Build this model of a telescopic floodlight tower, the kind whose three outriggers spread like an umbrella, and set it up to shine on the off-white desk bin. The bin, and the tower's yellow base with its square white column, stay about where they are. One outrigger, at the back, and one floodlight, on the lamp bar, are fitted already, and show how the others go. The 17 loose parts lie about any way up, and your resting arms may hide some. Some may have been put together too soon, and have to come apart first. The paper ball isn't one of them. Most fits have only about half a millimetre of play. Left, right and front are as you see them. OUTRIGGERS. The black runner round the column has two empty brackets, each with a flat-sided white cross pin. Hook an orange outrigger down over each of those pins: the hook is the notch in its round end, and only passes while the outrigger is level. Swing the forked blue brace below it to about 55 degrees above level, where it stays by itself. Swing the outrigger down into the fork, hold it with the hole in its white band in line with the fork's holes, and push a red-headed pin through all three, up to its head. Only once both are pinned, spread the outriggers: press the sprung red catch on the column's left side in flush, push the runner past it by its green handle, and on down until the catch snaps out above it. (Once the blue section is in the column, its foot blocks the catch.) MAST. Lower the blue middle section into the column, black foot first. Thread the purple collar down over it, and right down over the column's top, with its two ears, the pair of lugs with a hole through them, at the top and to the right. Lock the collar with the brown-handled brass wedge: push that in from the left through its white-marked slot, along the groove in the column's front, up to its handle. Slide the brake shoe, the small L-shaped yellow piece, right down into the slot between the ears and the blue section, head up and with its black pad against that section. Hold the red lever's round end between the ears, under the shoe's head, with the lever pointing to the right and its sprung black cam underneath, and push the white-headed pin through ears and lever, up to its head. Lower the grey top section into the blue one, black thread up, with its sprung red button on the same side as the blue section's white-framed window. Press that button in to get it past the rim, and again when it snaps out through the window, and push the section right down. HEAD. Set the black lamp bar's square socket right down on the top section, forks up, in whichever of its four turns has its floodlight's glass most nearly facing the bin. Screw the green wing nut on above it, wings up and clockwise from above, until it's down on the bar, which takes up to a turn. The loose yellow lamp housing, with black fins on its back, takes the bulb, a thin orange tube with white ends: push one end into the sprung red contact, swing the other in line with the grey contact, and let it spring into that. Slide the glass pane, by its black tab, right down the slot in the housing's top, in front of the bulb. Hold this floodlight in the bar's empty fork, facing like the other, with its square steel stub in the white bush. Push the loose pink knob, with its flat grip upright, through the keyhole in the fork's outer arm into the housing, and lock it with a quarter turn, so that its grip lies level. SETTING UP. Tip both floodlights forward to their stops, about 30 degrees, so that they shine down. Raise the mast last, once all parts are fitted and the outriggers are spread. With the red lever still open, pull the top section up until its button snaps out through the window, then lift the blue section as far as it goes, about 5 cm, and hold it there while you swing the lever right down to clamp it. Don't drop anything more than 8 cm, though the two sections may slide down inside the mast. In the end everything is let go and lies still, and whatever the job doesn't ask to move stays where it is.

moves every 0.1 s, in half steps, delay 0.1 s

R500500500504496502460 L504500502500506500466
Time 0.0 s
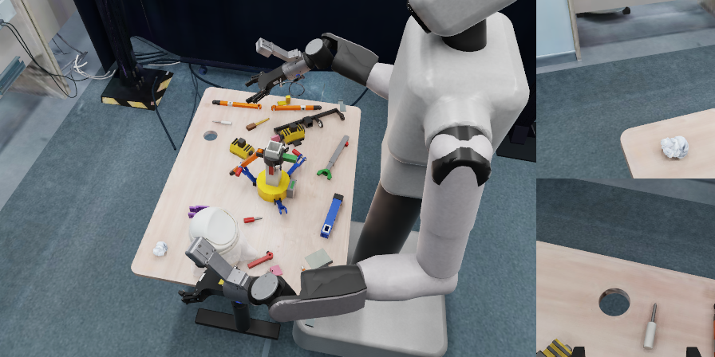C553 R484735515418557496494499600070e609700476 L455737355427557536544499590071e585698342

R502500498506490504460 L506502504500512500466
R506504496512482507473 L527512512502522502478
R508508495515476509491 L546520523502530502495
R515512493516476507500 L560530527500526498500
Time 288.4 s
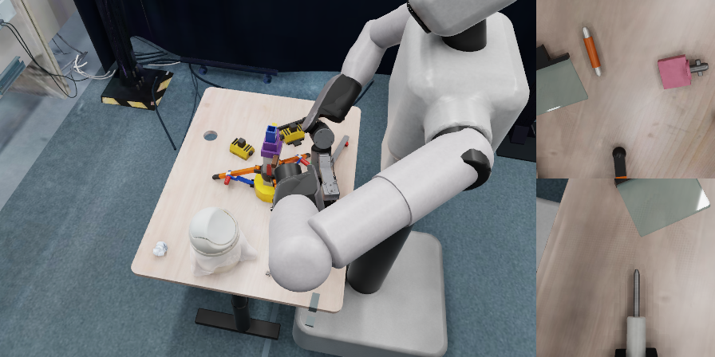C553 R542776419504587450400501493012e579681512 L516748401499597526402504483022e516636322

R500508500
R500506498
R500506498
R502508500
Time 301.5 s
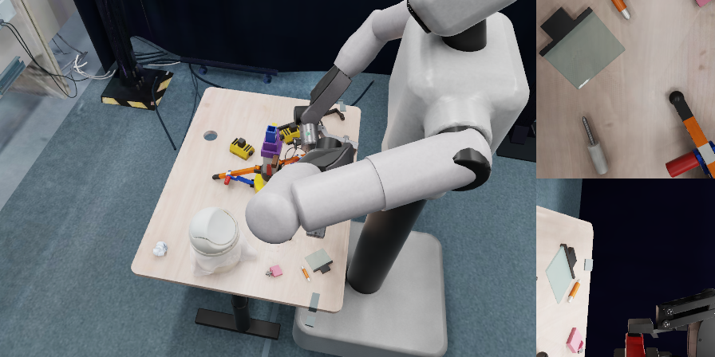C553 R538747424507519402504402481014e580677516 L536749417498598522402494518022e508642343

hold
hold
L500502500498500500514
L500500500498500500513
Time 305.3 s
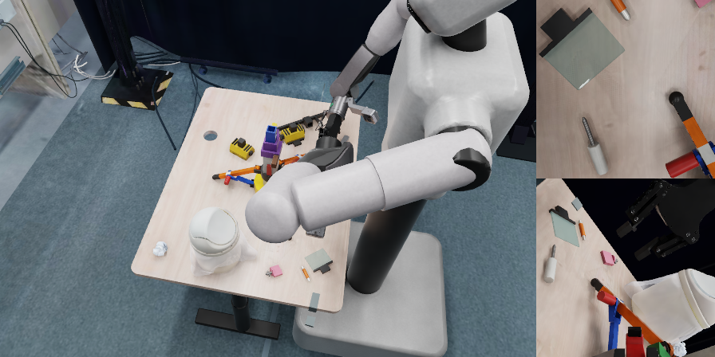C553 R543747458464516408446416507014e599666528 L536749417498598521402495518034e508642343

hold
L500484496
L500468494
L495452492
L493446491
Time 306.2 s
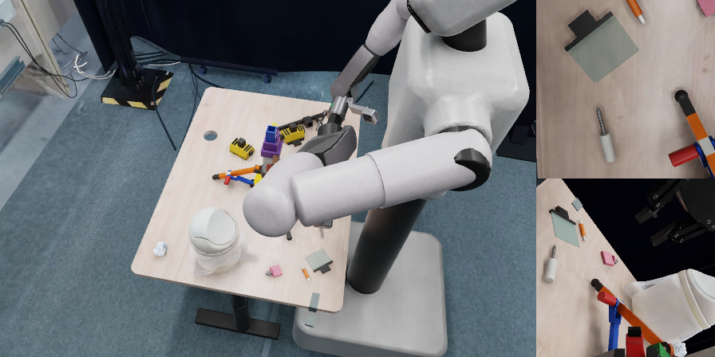C553 R543747458464516408446416506014e599666528 L537744419499599514401497510029e508641347

L509550539492492499500
L511548539492492497500
L507548539492490497500e507528567
L507544535494492500500e510524561
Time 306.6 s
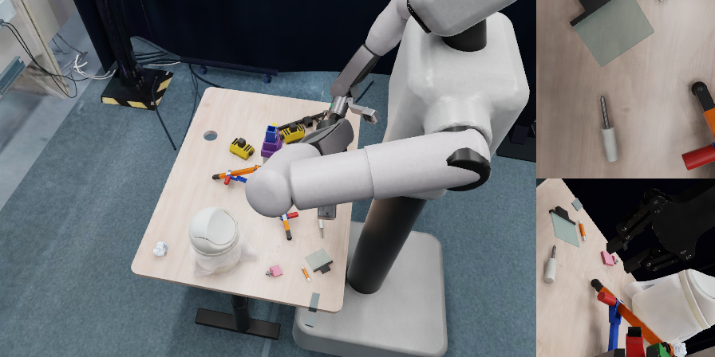C553 R543747458464516408446416507014e599666528 L539753426499600509400499505029e508647359

L502530524494496502500
L505524518494494500500
L501522516494492500500
L503520514494494500500
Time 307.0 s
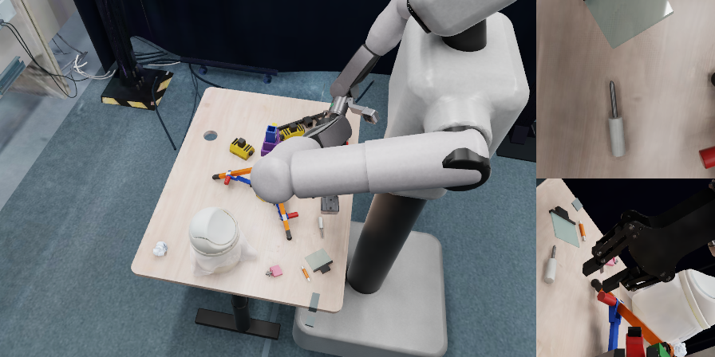C553 R543747458464516408446416507014e599666528 L540759430499600505400500500029e510651368

L501516514494496500500
L501514512496496500500
L501512512498496500500
L501510510496496500500
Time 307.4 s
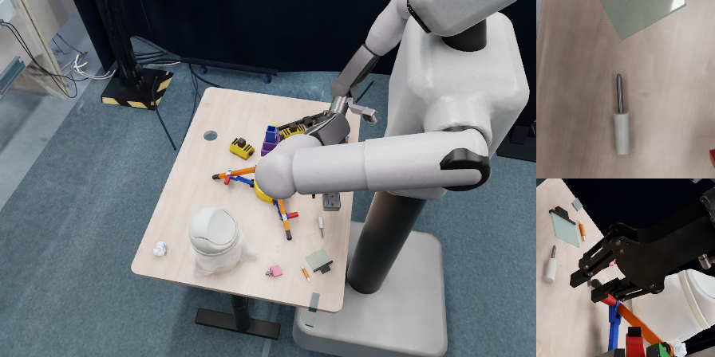C553 R543747458464516408446416507014e599666528 L541763433500600501400500496029e511654372

L501510510496496500500
L499508510
L500504504
Le504510496
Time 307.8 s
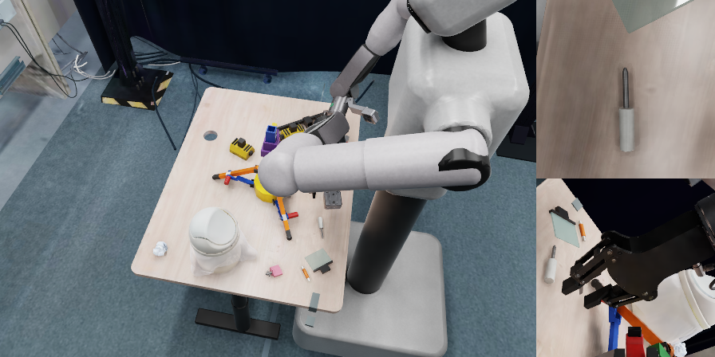C553 R543747458464516408446416507014e599666528 L541764434500600500400500494029e513656374

Le502508496
hold
hold
hold
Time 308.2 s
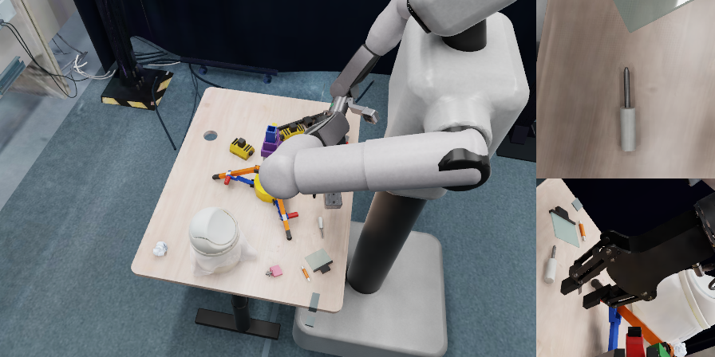C553 R543747458464516408446416507014e599666528 L541764434500600500400500494029e513657373

L499510486
L498518468
L504528450
L508528446
L509520463
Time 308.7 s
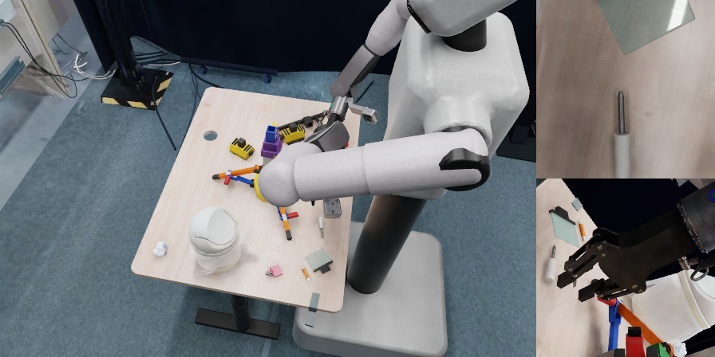C553 R543747458464516408446416507014e599666528 L541769427499600500400499494029e512658369

L506518472
L504520476
L506520474
L507520484
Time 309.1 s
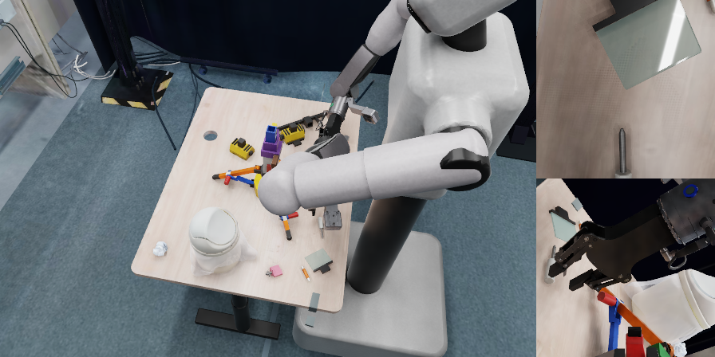C553 R543747458464516408446416507014e599666528 L541773422500600500400500494029e513660365

L505518490498500500500e509520493
L501518492e511520493
L502510496
L502510500
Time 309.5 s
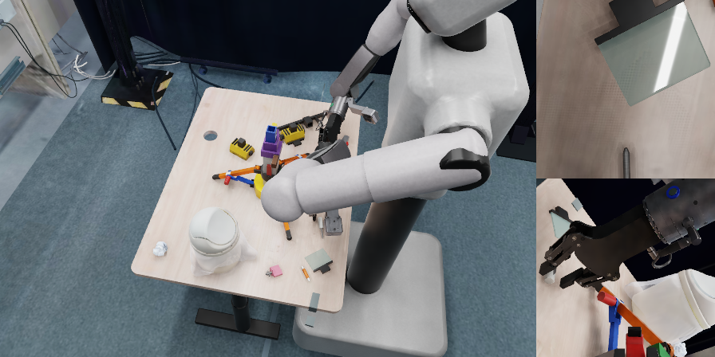C553 R543747458464516408446416507014e599666528 L542776420500600499400499494029e514662364

L500512500
L502514500
L502512500
L502506500500500498485
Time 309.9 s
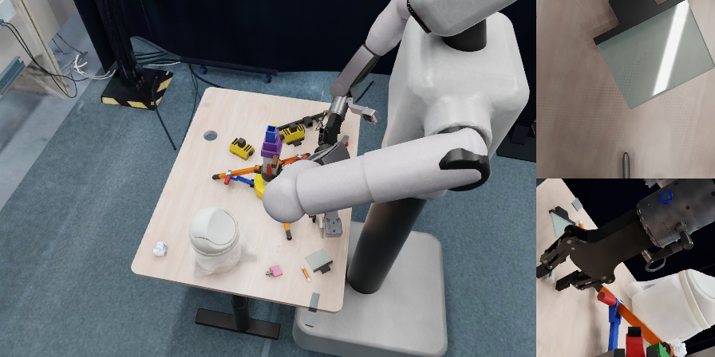C553 R543747458464516408446416507014e599666528 L541778420500600499400500494029e515663364

L502502500500500498485
L500502498500500500482e504508494
L498502498500500500489e504508494
L500500498500498500494
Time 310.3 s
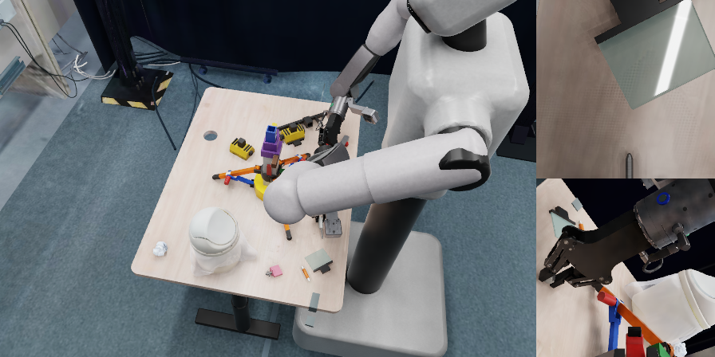C553 R543747458464516408446416507014e599666528 L542778421500600499400500494012e515664364

L500500500500500500494
L500500500498500500494
hold
hold
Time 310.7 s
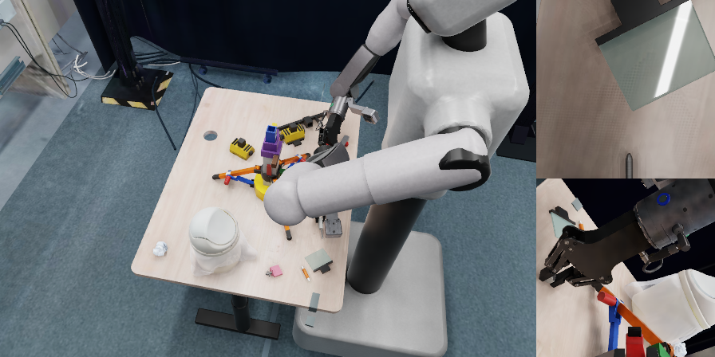C553 R543747458464516408446416507014e599666528 L542778420500600499400500494012e515664364

hold
hold
R500498500502498506490 L502482500
R500498502503498510490 L502462500
R496496504505496518490 L496440502504494498490
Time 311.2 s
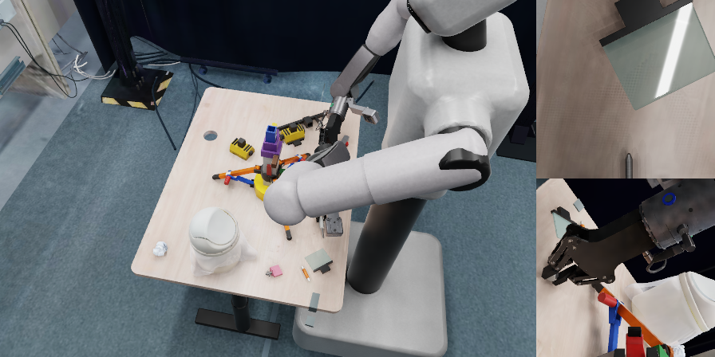C553 R543747458465516408449414505014e599666528 L543775420501600498400501493012e514663363

R494496502508494523490 L492428503504488498490
R492498503507496519490 L490440503504490498490
R490492503505496518490 L486440505506488498490
R490494505508496523490 L478434500504482496490e480452470
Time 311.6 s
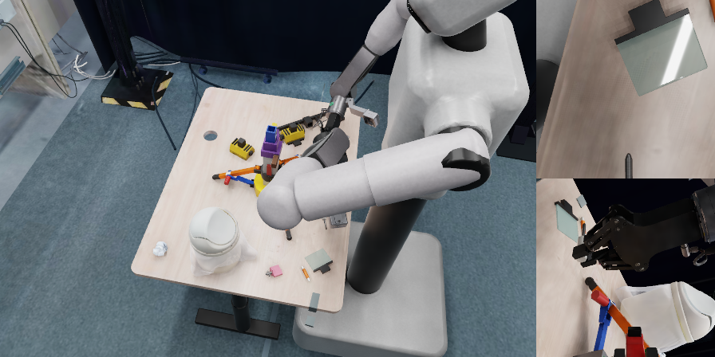C553 R543746458466515407460408500014e599666528 L542764420503600500401503486012e512658358

R487492507508494523490 L474428504506480496490e480446468
R487490507506494523490 L462430503506480498490
R483490509508496525490 L460432503506480496490
R485492509508496523490 L456432505506480498490
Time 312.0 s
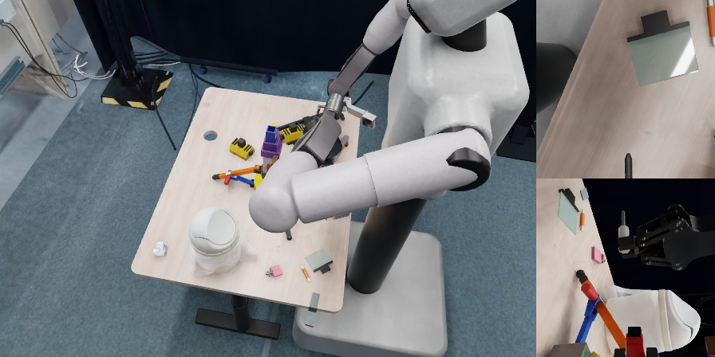C553 R541745459468515406476403493014e598665528 L537750421507600504404507472012e509649352

R483488509506494523490 L453434507506480498490
R481486509508494523490 L451438508506480496490
R481488511508494523490 L447440506506480496490
R481486509508494523490 L445442508504480496490
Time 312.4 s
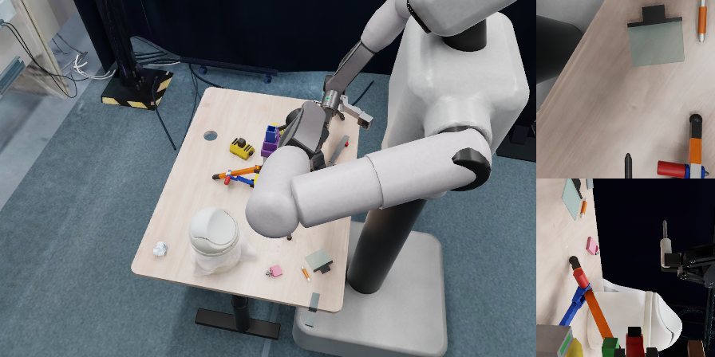C553 R538743461470515406494401486014e597664529 L528736422510599509410513457012e508640344

R479486510508496523490 L441446510504478498490
R479484510508494525490 L437448511506478498490
R479484510506494525490 L437450511506478496490
R477484512506496523490 L435452513506478496490
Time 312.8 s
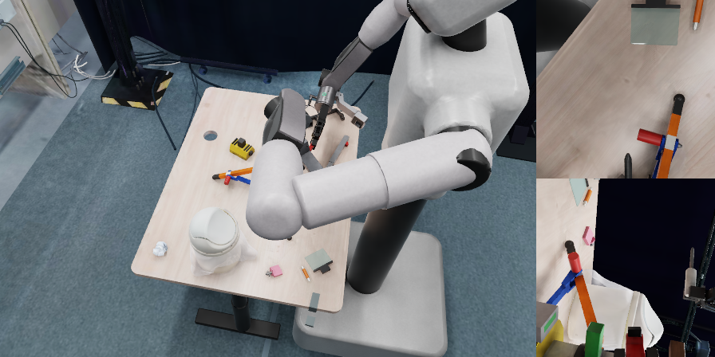C553 R535740462471515405512403481014e596663529 L518726424512598514419517445012e508634341

R479486512508496523490 L435454515506480498490
R479484512508494523490 L435458517504478496490
R477480510508494523490 L434460521504476496490e497470510
R475480512508494525490 L432462525506478496490
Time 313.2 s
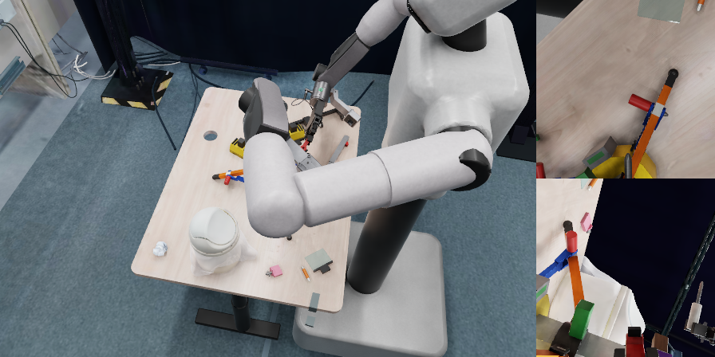C553 R531737464473516405528407476014e596662530 L505718427513597519429522433012e508630340

R477482512508494525490e500500500 L434468529506478496490
R475482512508494525490 L433474533506474496490
R477484512506496523490 L439478534506476496490
R477484512506494523490 L441486538504476496490
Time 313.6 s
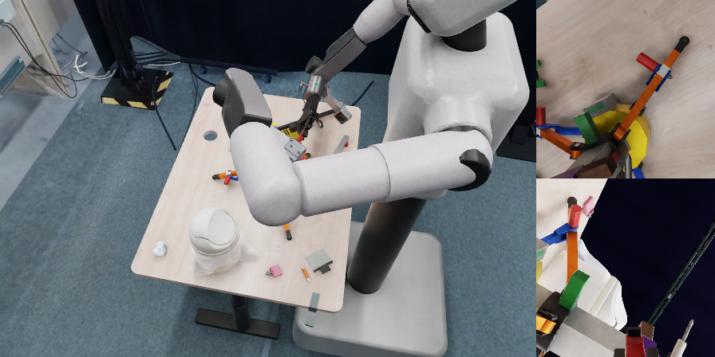C553 R527734466474517405544415473014e595662530 L493713433513596525442528423012e507627345

R475482514508494527490 L442492548504474494490
R475482512508496523490 L453494543504478496490
R477484510509494521490 L462506547504478496490
R477482512508494525490 L468516558506474494490
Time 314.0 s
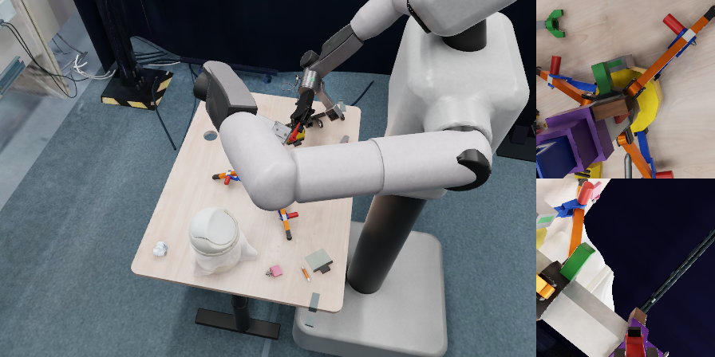C553 R523731468476519405559425470014e594661531 L483712442511594531457533416012e506629352

R477482512506496523490 L476518554506478494490
R481486511507494521490 L486524553504480494490
R479486510508494523490 L493530562504480494490
R477484510508494523490 L499534562504480494490
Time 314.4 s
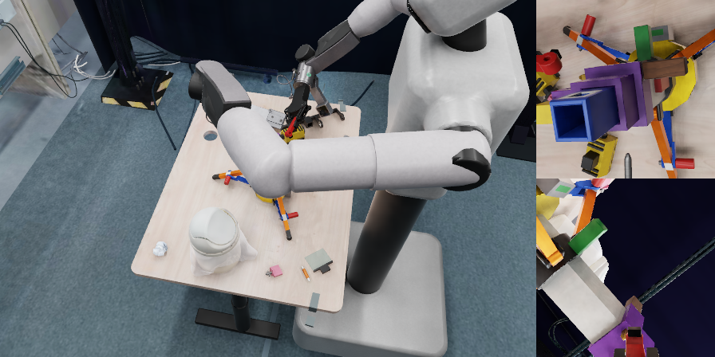C553 R519728470477520405572437470014e593660531 L480716454510593536473537411012e505633360

R477482512508494527490 L510528549504484496490
R473480514510492533490 L523524536502488496490
R475482512511492535490 L519512519e504522504
R475482510511492535490 L512504507e502516498
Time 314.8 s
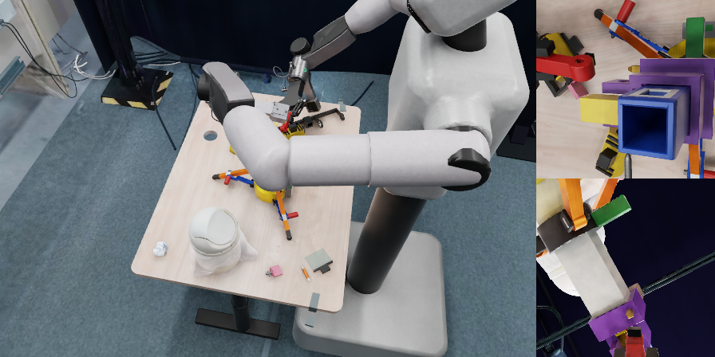C553 R515725472478521405585457471014e591660531 L482721462509592538482539410012e506637365

R479486510512492533490
R479486510511492535490e488486505
R483488509511492535490e488486505
R489492509514492531490
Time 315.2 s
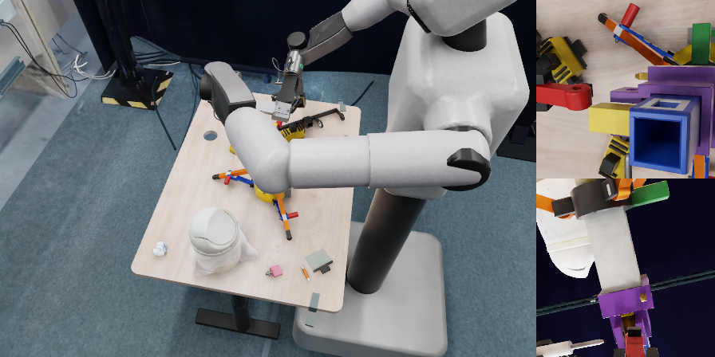C553 R511722473478523405595482474014e590658531 L483721462509592539482540410012e506639365

R492496503512492529490
R494496498508492527490
R495496492505496516490
R495496486
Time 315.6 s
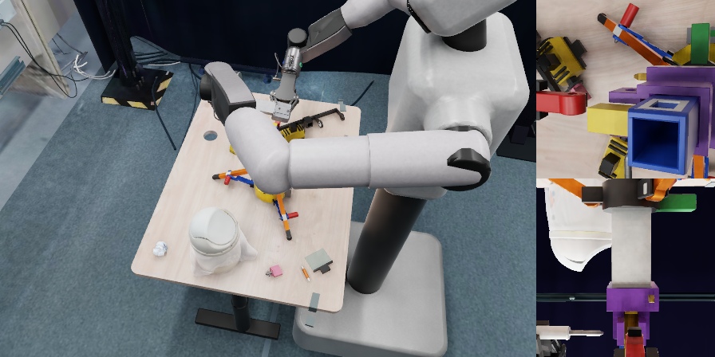C553 R510722473478526406597500477014e589657532 L483721462509592539482540410012e506639365

R497498484
R497500486
R497500488
R499500492
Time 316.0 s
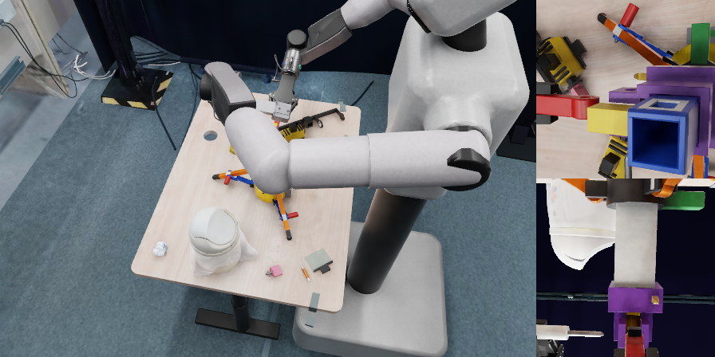C553 R509721471478526406597501478014e589657532 L483721462509592539482540410012e506639365

hold
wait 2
R498500494
R499498490502500498490
R499496492
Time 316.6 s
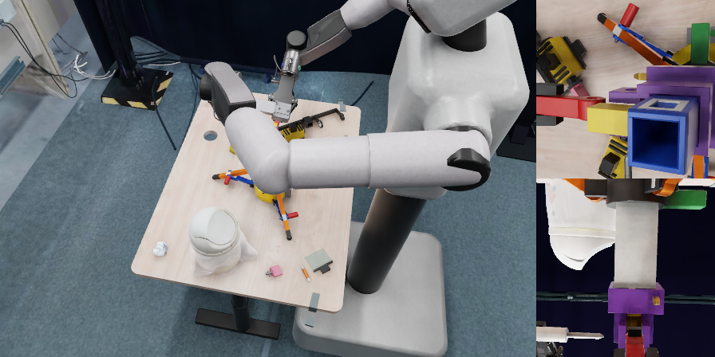C553 R509721469478527406597501478014e589658532 L483721462509592539482540410012e506639365

R498496494
R498500494
R501500492
R500500494
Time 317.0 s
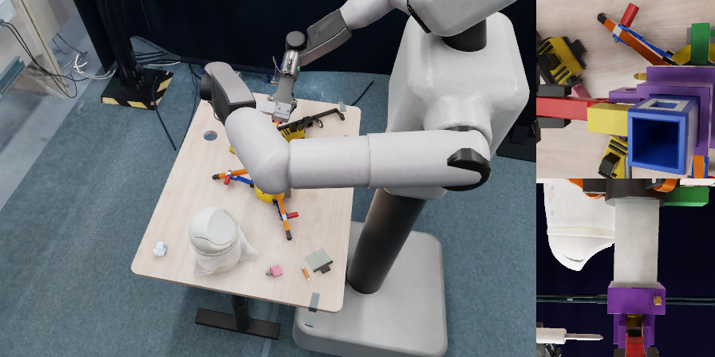C553 R509721468478527406597501478014e589657532 L483721462509592539482540410012e506639365

R500500494
R498502494
R499500492e492492501
R499500490e492492503
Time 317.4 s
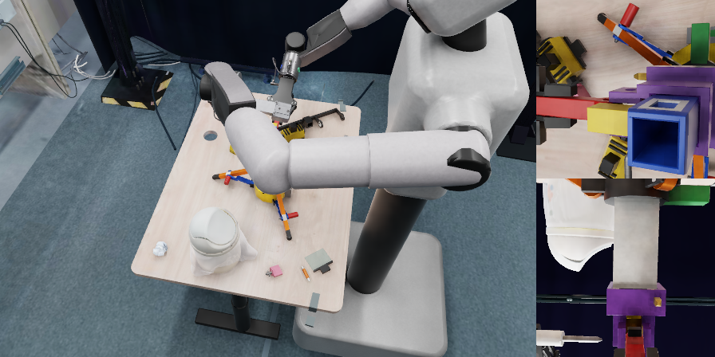C553 R508721466478527406597500477014e589657532 L483721462509592539482540410012e506639365

R497498488
R497498488
R499500490
R499500492
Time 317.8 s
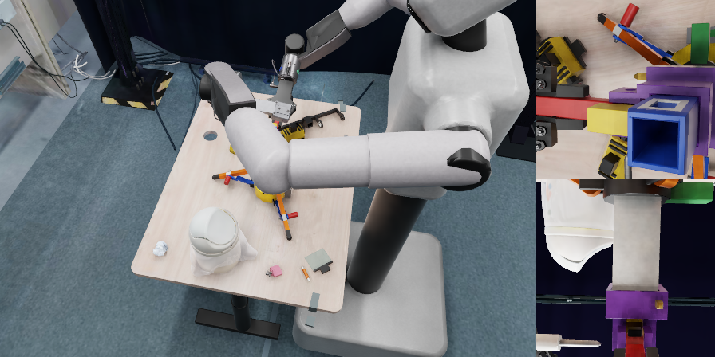C553 R508721464478527406597501478014e588657532 L483721462509592539482540410013e506639365

R499500492
R498500494
hold
hold
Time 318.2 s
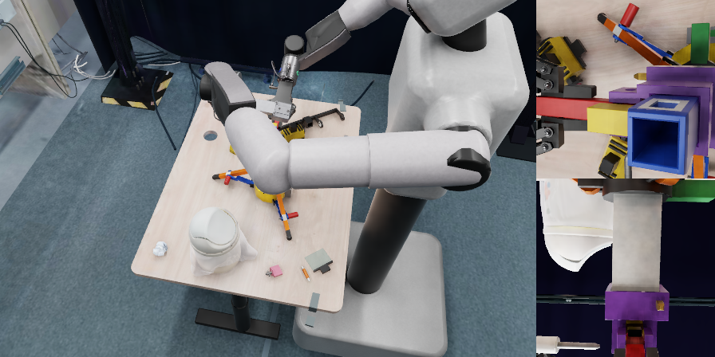C553 R508721463478527406597501478014e587657532 L483721462509592539482540410013e506639365

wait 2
L506500498
L510500497500500502490
L510500497
L510498497502502502490
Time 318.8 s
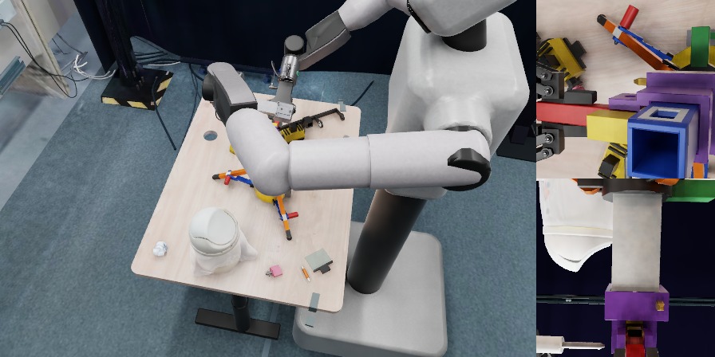C553 R508721463478527406597501478014e587657532 L484721462508592539482540410013e506639364

L512498497
L508498499
L506498500
L504498498
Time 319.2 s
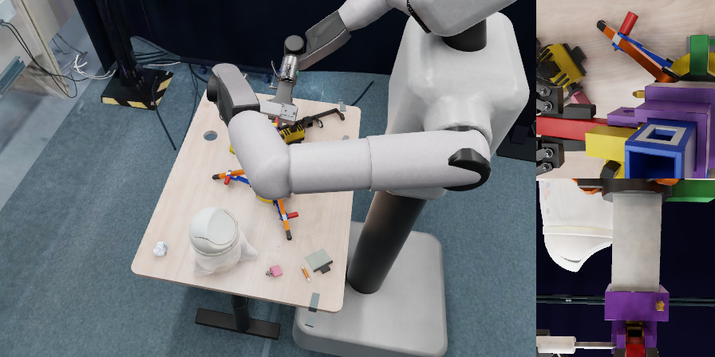C553 R508721463478527406597501478014e587657532 L486721461508592539481540410013e506639362

L506498498
L506500498
L508500499
L510498499
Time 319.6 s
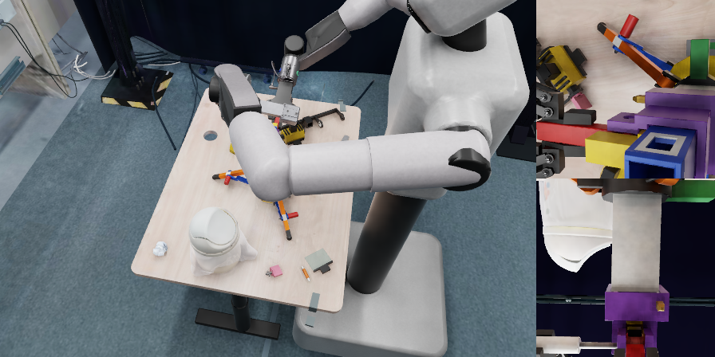C553 R508721463478527406597501478014e587657532 L487721461508592539481540410013e506639361

L510498499
L508498499
L512498499
L514498499
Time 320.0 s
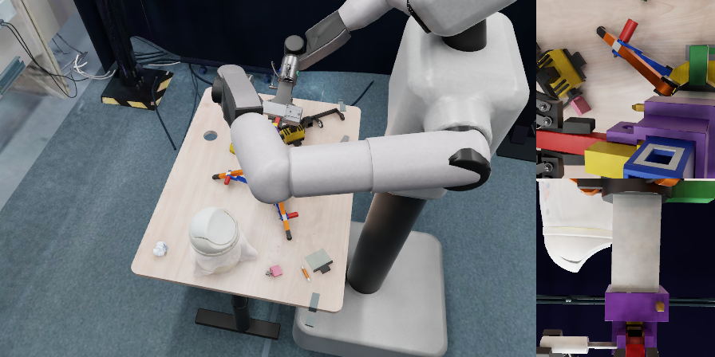C553 R508721463479527406598501478014e587657532 L489721460507592539481540410013e506639360

L518498499
L522498500
L500500500500500500490
L500500500
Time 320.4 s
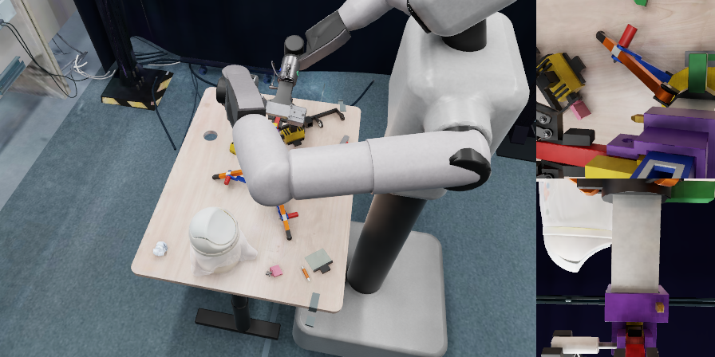C553 R508721463478527406597501478014e587657532 L491721460507592539481540410012e506638359

hold
hold
hold
hold
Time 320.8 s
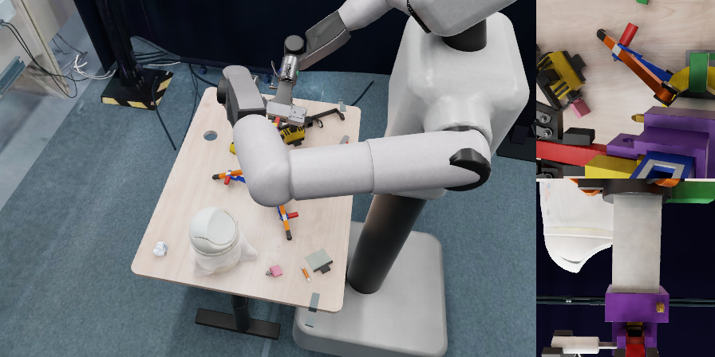C553 R508721463478527406597501478014e587657532 L491721460506592539482540410012e506638358

R502500500
R502500502
L504500498
L506500498
L508500499
L508500499
L510500497
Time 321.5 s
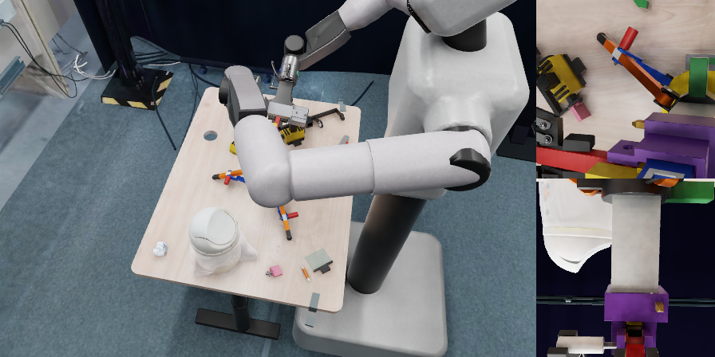C553 R508721463479527406598501478014e587657532 L492721459506592539482540410012e506638358

L508498497
L510500497
L512500497
L516502497
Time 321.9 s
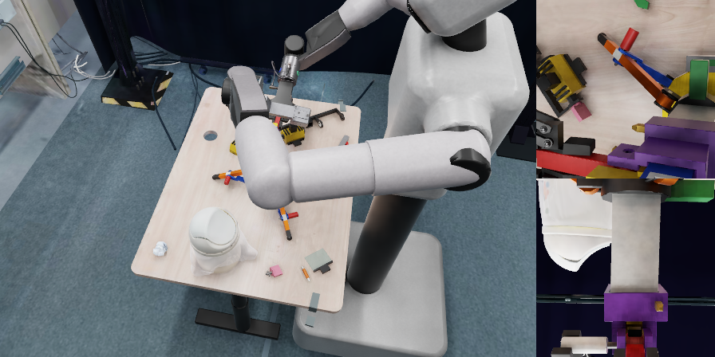C553 R508721463479527406598501478014e587657532 L493721459505592540482540410012e506638357

R500500500 L500500500500500500490
hold
hold
hold
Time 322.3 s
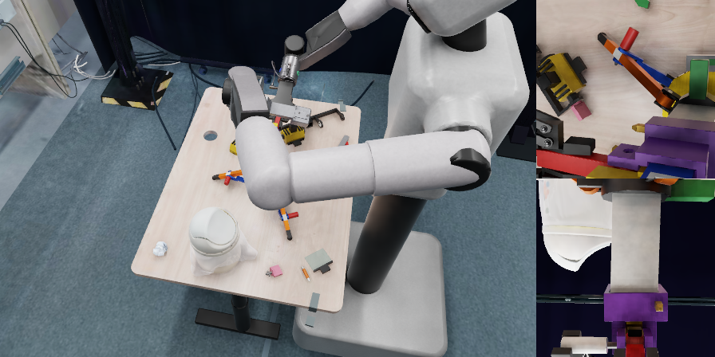C553 R508721463478527406598501478014e587657532 L492721459505592540482540410012e506638357

hold
L502502500
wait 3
L504502500
L506502500
L508502499
L510502499
L512502499
L514502497
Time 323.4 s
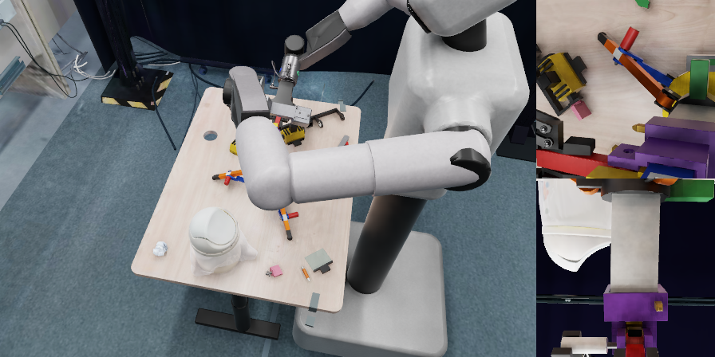C553 R508721463479527406598501478014e587657532 L493721459504592540483540410012e506638356

L516502497
L516502497
L516504499
R500500500 L500500500500500500490
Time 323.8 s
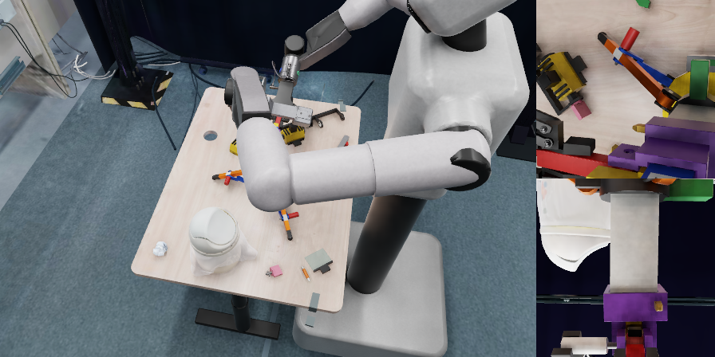C553 R508721463479527406598500478014e587657532 L493720459504591540483540410012e506638356

hold
hold
hold
hold
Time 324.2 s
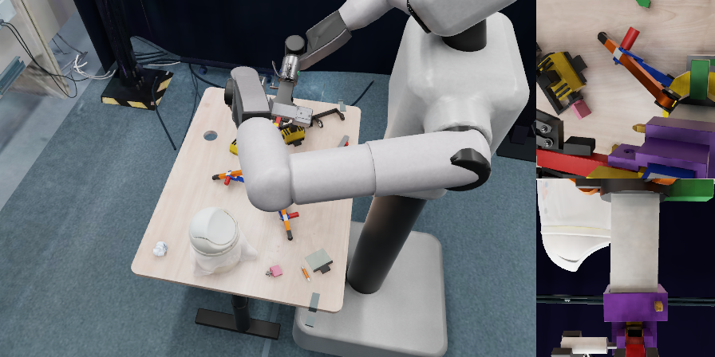C553 R508721463478527406597501478014e588657532 L493720459503592540483540410012e506638356

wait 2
L504500500
L506502502
L506502502
L508502503
L508502503
L508502501
L508502501
L508502501
L508502501
L508502501
L508502501
L508502501
R498500500 L508502503
R498500500500498500490 L508502503
R496500500 L508502503500504498490
R494500502500498500490 L508500503
R496500500 L506500502
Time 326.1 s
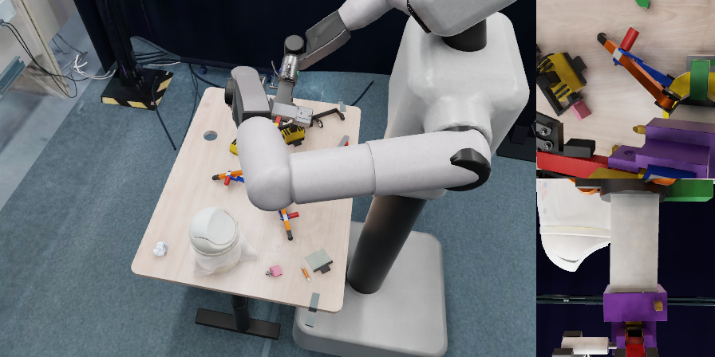C553 R508721463479527406598500479014e587657532 L494721459504592540482540410012e506638356

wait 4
L502500500
hold
L504500500
hold
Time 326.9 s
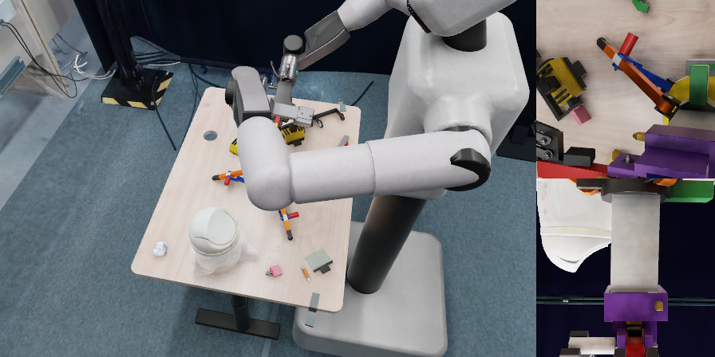C553 R508721463480527406598500479014e587657531 L494721459505592540482540410012e506638356

hold
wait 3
R500500500500500500514 L502500500500500500514
R500500500500500500510 L502500500500500500511
R500500500500500500508 L500500500500502500508
